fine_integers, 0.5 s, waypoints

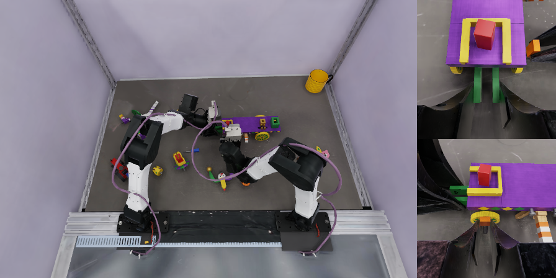R 342 -39 58, 97 5 -26, 5 -100 -1, 13. L 403 10 32, 5 -87 -48, -100 -5 0, 31. Camera -162 12 954, 49 4 -87, 0 -100 -4
34240,-3883,5822,-24558,-522,-18897,1320,40333,956,3208,16213,-15375,9582,3054

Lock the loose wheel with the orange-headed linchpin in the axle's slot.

34244,-3823,4630,-24461,-622,-18929,0,40326,954,3192,16188,-15375,9582,0
